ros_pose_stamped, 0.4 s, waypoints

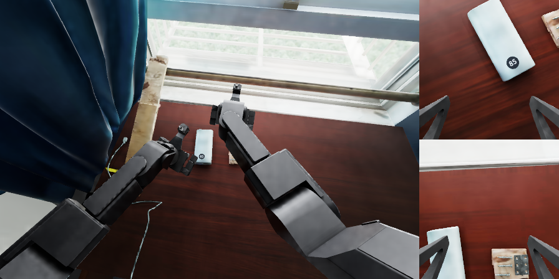R 624 -40 118, 45 -8 -89, -19 -98 0, 99. L 492 139 86, 39 -23 -89, -51 -86 0, 99. Base. Camera 217 24 684, 50 3 -87, 2 -100 -2
right_pose: {position: {x: 0.6240, y: -0.0401, z: 0.1182}, orientation: {x: 0.968, y: -0.091, z: 0.234, w: 0.021}}
right_gripper: {position: 0.0994}
left_pose: {position: {x: 0.4916, y: 0.1390, z: 0.0856}, orientation: {x: 0.938, y: -0.256, z: 0.225, w: 0.063}}
left_gripper: {position: 0.0994}
base: {forward: 0.0000, left: 0.0000, turn_left: 0.000}

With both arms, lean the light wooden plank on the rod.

right_pose: {position: {x: 0.6240, y: -0.0402, z: 0.1183}, orientation: {x: 0.968, y: -0.090, z: 0.235, w: 0.021}}
right_gripper: {position: 0.0997}
left_pose: {position: {x: 0.4916, y: 0.1390, z: 0.0856}, orientation: {x: 0.938, y: -0.255, z: 0.224, w: 0.063}}
left_gripper: {position: 0.0999}
base: {forward: 0.0000, left: 0.0000, turn_left: 0.040}
